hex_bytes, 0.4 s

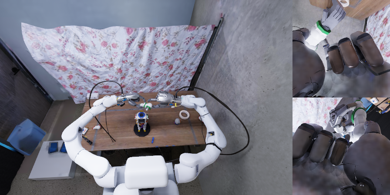R 46 774 601, -71 67 22, 61 74 -28, 44, tips -49 -128 238, -48 -183 242, -20 -140 138, -1 -142 133, 16 -149 128. L -20 839 627, 59 76 -27, 53 -11 84, 25, tips -84 145 212, -84 185 218, -43 152 124, -25 150 119, -8 162 111. Camera 1284, 1 76 65, 100 -1 0

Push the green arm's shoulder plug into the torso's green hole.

8008008008008008008038008008008008008008008008008008008008008008008038027FC800800800FFF800800800800800800800800800800800800800800800
